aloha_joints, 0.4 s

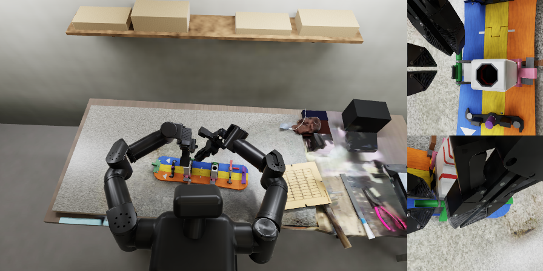R joints 108 -157 -98 -69 -40 35 58, 490 31 65, -18 63 -76, 97 -3 -26, 13. L joints -79 29 -83 -80 -35 -39 -74, 518 70 100, 25 -2 -97, 5 100 -1, 5. Camera -151 -37 1344, 53 2 -85, 5 -100 0
[-1.376, 0.498, -1.445, -1.400, -0.613, -0.681, -1.291, 0.05, 1.881, -2.733, -1.715, -1.202, -0.705, 0.604, 1.010, 0.12]

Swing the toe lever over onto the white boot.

[-1.377, 0.503, -1.444, -1.403, -0.615, -0.676, -1.295, 0.04, 1.881, -2.736, -1.713, -1.190, -0.703, 0.598, 1.021, 0.33]
